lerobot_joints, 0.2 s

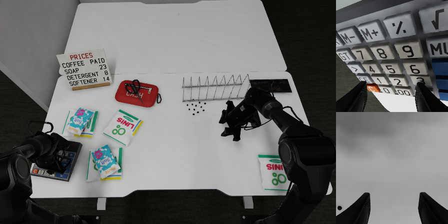R joints 4 115 -75 20 58 82, 365 -220 76, -3 29 -96, -100 -2 2, 51. L joints 20 104 -42 44 38 11, 223 489 40, -9 43 -90, -48 -81 -34, 52. Camera 14 -7 861, 48 2 -88, 0 -100 -2
{"right_j1.pos": 3.5, "right_j2.pos": 114.6, "right_j3.pos": -75.4, "right_j4.pos": 20.0, "right_j5.pos": 57.9, "right_j6.pos": 81.6, "right_grip.pos": 52, "left_j1.pos": 20.2, "left_j2.pos": 103.8, "left_j3.pos": -41.7, "left_j4.pos": 43.7, "left_j5.pos": 37.5, "left_j6.pos": 10.9, "left_grip.pos": 52}

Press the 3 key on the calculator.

{"right_j1.pos": 3.7, "right_j2.pos": 114.8, "right_j3.pos": -74.7, "right_j4.pos": 21.6, "right_j5.pos": 56.8, "right_j6.pos": 81.7, "right_grip.pos": 52, "left_j1.pos": 18.9, "left_j2.pos": 99.3, "left_j3.pos": -42.4, "left_j4.pos": 37.3, "left_j5.pos": 41.4, "left_j6.pos": 17.3, "left_grip.pos": 52}
